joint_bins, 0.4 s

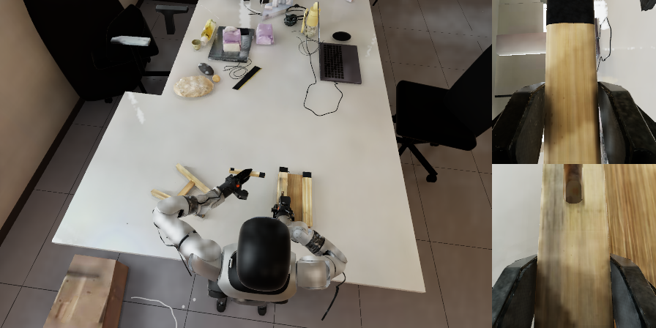R joints -20 -35 44 -32 86 31 -81, 281 -87 55, 73 -2 -68, -2 -100 2, 35. L joints -64 64 -99 -9 10 7 35, 360 50 157, 71 -70 -3, 0 4 -100, 26. Camera -146 40 1057, 52 3 -86, 9 -100 3

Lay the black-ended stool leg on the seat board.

133 130 133 135 116 124 138 0 128 128 128 129 128 127 128 0
